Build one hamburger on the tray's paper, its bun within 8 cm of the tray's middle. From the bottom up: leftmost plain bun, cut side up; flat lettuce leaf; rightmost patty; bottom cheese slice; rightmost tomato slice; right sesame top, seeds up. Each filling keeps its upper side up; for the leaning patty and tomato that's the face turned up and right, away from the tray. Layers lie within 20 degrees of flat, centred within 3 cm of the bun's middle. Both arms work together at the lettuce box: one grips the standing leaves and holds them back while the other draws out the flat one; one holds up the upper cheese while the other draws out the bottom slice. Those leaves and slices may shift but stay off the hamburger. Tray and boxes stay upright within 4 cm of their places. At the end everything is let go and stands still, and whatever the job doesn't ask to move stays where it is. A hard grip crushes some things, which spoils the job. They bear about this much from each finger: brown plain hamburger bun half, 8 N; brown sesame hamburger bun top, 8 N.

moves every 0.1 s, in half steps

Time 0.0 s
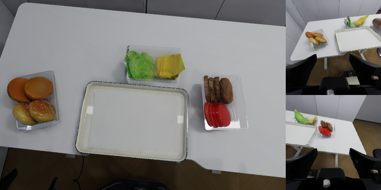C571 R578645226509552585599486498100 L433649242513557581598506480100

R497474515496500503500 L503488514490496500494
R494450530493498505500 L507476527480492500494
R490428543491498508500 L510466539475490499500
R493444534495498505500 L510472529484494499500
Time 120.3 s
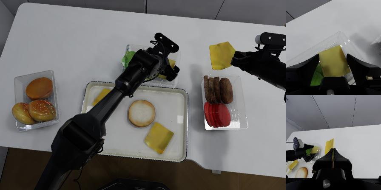C571 R573644328472565571595530510001 L523681338533584543577502437084

L496502501
L496502501
L496502501
L496502501
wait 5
L498502500498498500508
L498502500498500500508
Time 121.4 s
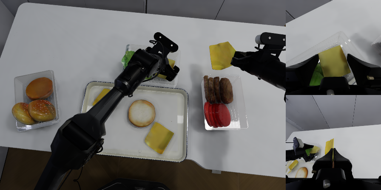C571 R573644328472565571595530510001 L522681338533584543578502437090

hold
L506498499
L508498498502500500495
L508498498502500500495
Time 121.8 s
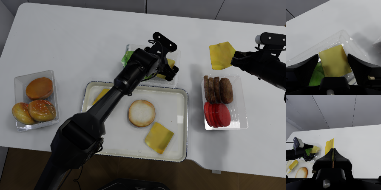C571 R573644328472565571595530510001 L521681338533584543578502437089

L508498498502500500494
L506498499502500500494
L502498502502500500495
hold
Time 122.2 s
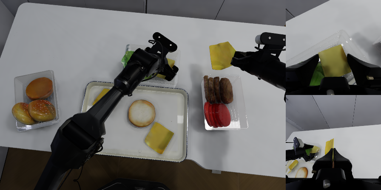C571 R573644328472565571595530510001 L521681338533584543578501438087

L502498500502500500507
hold
hold
hold
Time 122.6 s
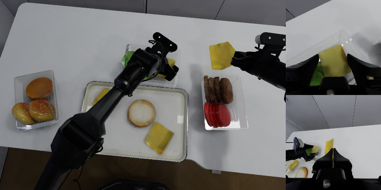C571 R573644328472565571595530510001 L522681339533584543578502438087

hold
hold
hold
hold
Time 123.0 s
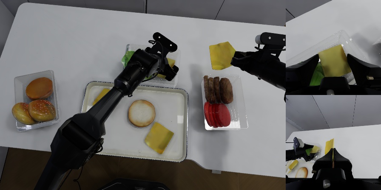C571 R573644328472565571595530510001 L522681339533584544578502438087

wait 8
L500498500
hold
hold
hold
hold
hold
hold
hold
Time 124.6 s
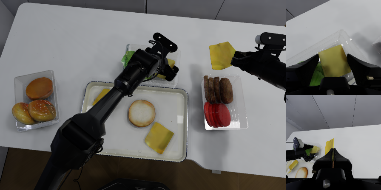C571 R573644328472565571595530510001 L522681338533584543578502438087

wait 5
L500498500
L498494500
L498490498
L498488498
L498488498
L498488498
L498488500
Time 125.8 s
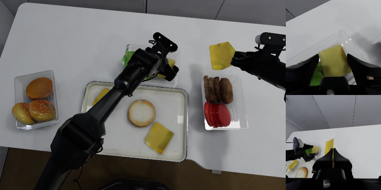C571 R573644328472565571595530510001 L522681338532584543578502438087

L498488500
L498488500
L498490500
L500492500
L500492500
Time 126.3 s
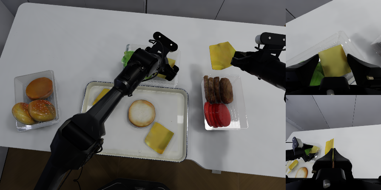C571 R573644328472565571595530510001 L522680338533584543578502438087

hold
hold
hold
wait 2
L500482498
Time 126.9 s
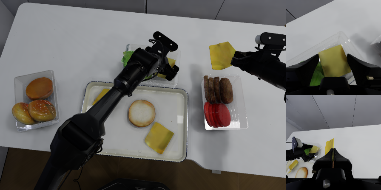C571 R573644328472565571595530510001 L522679338533584543578502438087

L497462496504500497500
L497446496505500495500
L497438496507500495500
L494438489505500495500
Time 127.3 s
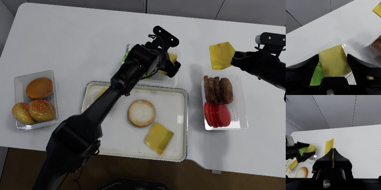C571 R573644328472565571595530510001 L522669338535581546578502437087

L490438482505500497500
L481458457505496497500
L476480433505492495500
L477494425507490493500
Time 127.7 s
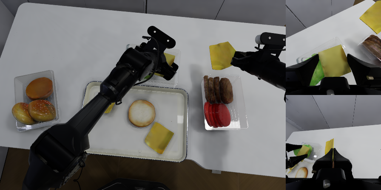C571 R573644328472565571595530510001 L518661330535579549580502439087

L482498422509492492500
L480496422509492492500
L478496423509490492500
L467504429505492495500
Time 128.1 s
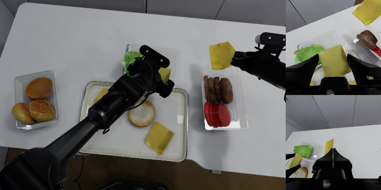C571 R573644328472565571595530510001 L514659318535577554582502443087

L458514433501494496500
L451520438
R478500480500504502500 L448526443498498498500
R457500460500508502500 L447528447496498501500
